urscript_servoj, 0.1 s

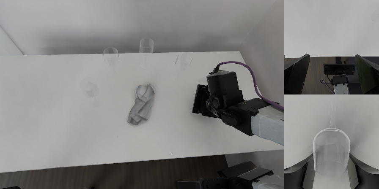R joints 16 77 31 -10 18 24, 281 -272 19, 60 -16 -79, -24 -97 1, 56. L joints 12 86 110 -88 5 10, 273 357 299, 45 0 -89, 0 -100 0, 87. Camera 51 0 563, 48 -7 -88, -7 -100 4
servoj([0.2751, 1.3388, 0.5397, -0.1779, 0.3165, 0.4138]) # right
rq_move(92) # right
servoj([0.2043, 1.5030, 1.9270, -1.5376, 0.0898, 0.1821]) # left
rq_move(0) # left

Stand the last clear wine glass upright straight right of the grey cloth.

servoj([0.2655, 1.3285, 0.5635, -0.1752, 0.3328, 0.4112]) # right
rq_move(212) # right
